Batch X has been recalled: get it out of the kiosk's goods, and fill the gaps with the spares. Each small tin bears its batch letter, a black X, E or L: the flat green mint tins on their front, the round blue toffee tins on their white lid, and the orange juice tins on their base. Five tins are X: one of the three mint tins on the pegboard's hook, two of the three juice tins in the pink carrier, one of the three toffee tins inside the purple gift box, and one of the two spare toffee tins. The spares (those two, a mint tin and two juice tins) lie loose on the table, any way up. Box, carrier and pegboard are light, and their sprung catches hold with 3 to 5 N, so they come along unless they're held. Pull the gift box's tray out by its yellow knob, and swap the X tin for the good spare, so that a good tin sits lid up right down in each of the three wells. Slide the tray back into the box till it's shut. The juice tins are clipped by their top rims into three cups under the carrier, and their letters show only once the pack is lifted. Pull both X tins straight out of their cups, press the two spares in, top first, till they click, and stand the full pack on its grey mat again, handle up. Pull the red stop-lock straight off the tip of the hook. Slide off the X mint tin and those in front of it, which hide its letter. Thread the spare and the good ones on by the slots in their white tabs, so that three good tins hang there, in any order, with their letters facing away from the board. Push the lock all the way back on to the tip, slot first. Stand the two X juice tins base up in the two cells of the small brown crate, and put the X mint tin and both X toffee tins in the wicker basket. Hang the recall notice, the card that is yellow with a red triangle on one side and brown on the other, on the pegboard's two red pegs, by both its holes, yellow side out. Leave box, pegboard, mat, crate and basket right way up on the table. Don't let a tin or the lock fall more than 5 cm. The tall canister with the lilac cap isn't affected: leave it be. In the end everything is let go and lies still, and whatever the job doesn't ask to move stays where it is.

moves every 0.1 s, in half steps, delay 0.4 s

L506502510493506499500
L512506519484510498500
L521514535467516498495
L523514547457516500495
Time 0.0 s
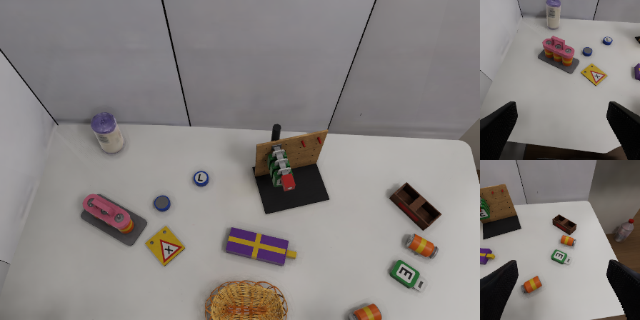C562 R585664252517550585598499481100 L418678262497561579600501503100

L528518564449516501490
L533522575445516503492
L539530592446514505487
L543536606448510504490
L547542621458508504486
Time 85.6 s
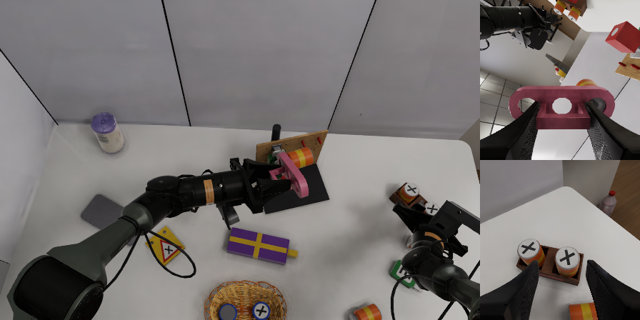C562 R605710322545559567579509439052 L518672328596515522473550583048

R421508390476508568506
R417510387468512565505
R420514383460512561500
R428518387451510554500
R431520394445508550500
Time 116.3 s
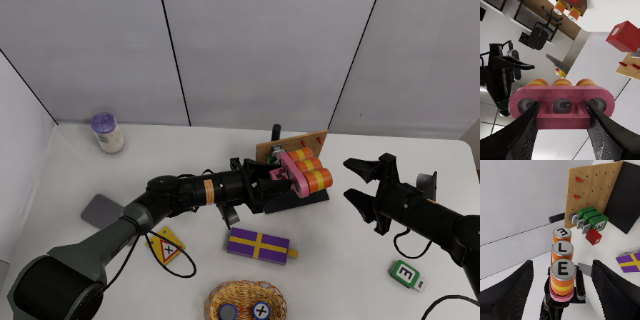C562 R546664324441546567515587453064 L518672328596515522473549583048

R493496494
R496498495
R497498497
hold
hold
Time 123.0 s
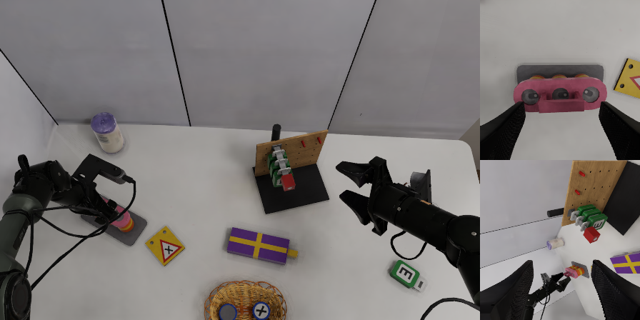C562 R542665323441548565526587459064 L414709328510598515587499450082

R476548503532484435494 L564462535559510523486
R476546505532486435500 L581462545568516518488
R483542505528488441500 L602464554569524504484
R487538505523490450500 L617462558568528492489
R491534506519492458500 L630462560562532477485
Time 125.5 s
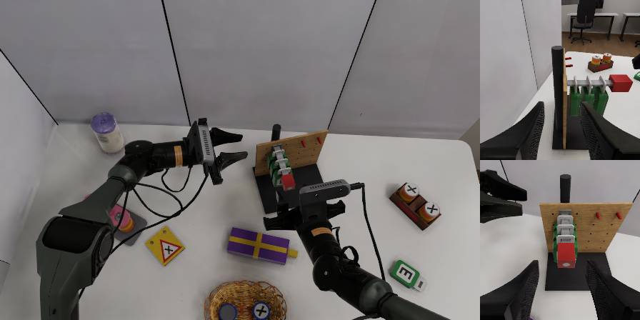C562 R523692329479548585597501524052 L498692357594523524524502403039

L502486506
L502486504
L501490502
L500494500
L500496500
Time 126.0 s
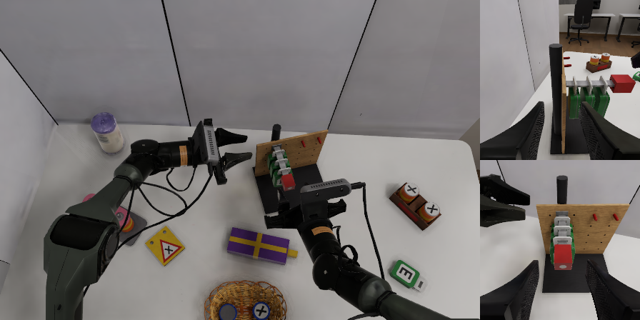C562 R523692330480547586597500523052 L501694358595522522522501402039

hold
hold
hold
hold
R496512517 L511508495
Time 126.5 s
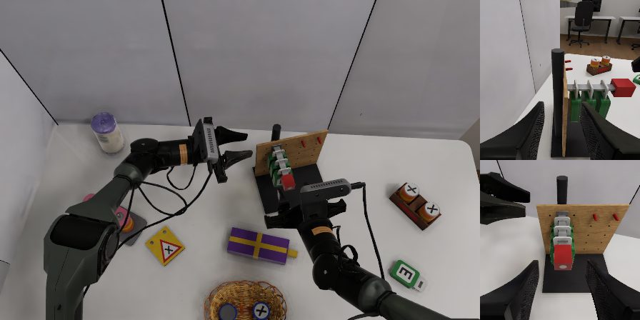C562 R523692330480547586597500523052 L501693358595521522523500403039

R495526535 L523514493498500501500
R493532542 L536520498
R492530540 L545526505
R495518526 L539528512
R496506512 L534524514
L518516512
L508512510
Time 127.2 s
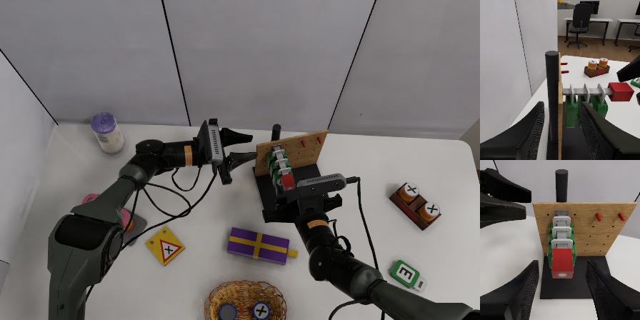C562 R523696335480548586597500523052 L505693357596520521521499402039

R500498500502500499460 L501508508499496503461
R500498500502500499460 L499506507499496503461
R500500500500500500462 L499506507499496503475
R499500498500500500477 L500506504501496502495
R499502498500500500477 L502506499
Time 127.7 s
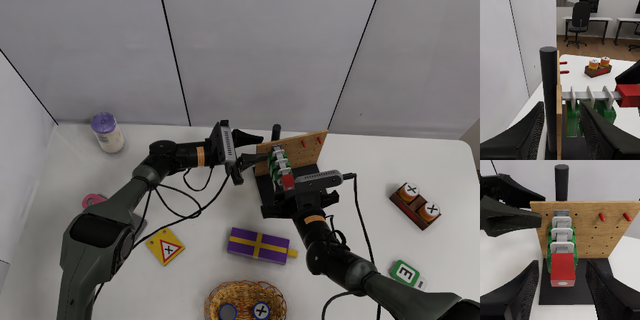C562 R522698338480548586597500523045 L510696358596520520521499402032

R499502498500500500477 L500506500
R499502498 L500506500
L500506500
L500506500
L500506500
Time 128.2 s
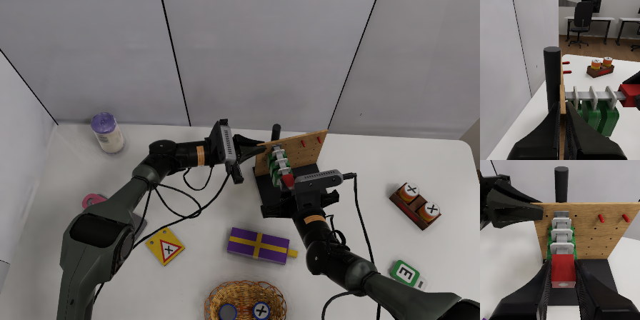C562 R522698338480547586597500523023 L510696359596520522522500403005

L500506500
L500506500
L500504500
L500504500
L500504500
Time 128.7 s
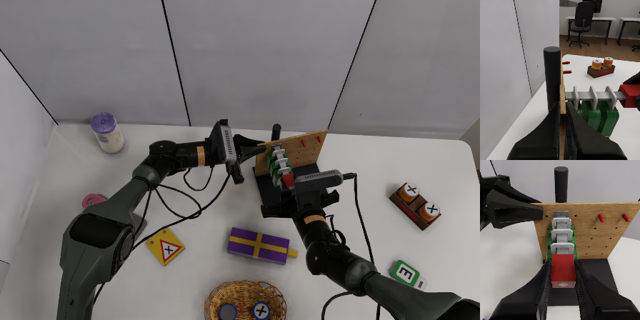C562 R522698338480547586597500522023 L510696359595520522523500403005

L500504500
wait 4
R498496484
R496492469501498502490
R501494459
R503496454
R507500458
R510502461500500500490
R508496477
R503490490
R499486498
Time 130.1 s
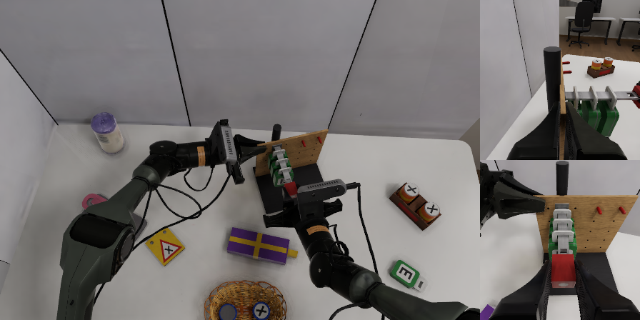C562 R523698332480547586597499523023 L510696359595520522523500403005

R497488499
R497488499
R497490499
R500492500
R500494500
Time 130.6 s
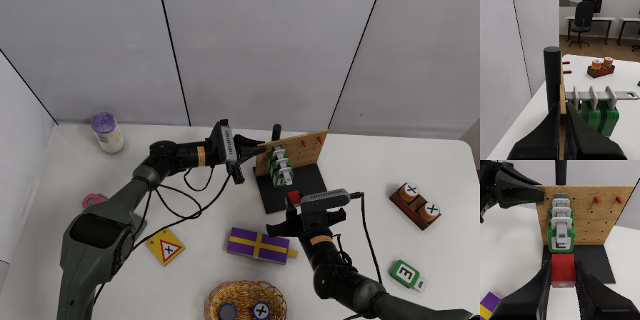C562 R525699328481548586597499523024 L510696359595520522523500403005

hold
hold
hold
hold
R506502487500504500490
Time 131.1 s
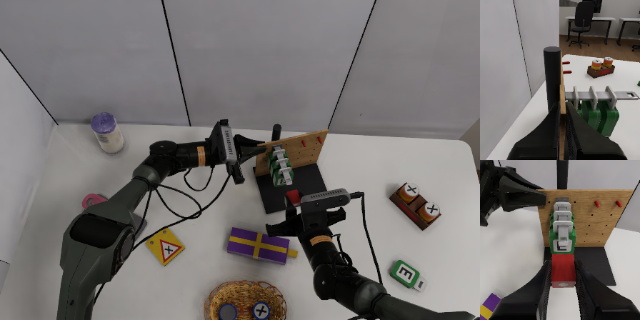C562 R524698328480547586597499523024 L510696359595520522523500403005

R513504473501506497490
R544522476499520498490
R576538484496530500490
R604552501496538500490
R617562513498540501490
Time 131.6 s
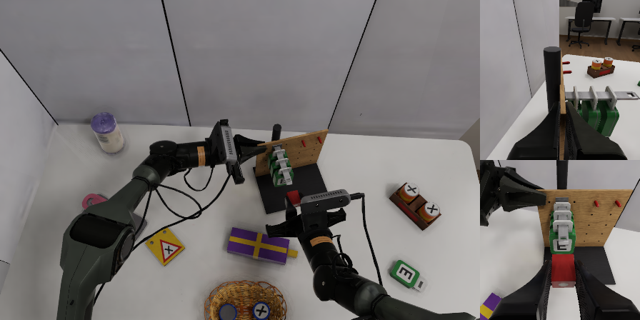C562 R524698327481547586598499522024 L510696359595520522523500403005

R631570525498544501490
R632570533499544503490
R625574538499540503490
R622578539500540500490
R603576536501538502490
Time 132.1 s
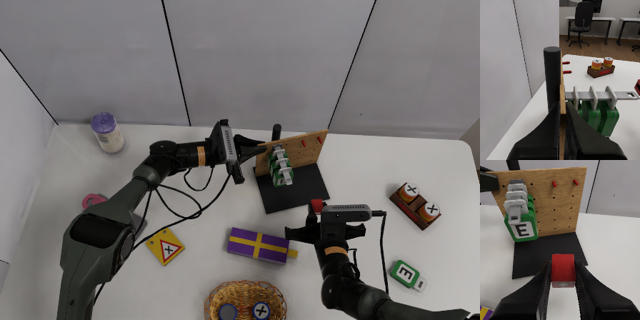C562 R541705326500548588600498501024 L510696359595520522523500403005

R587572534501538502490
R546570522502524504490
R515568516501514502490
R505562507503508501490
R507552506503506501490
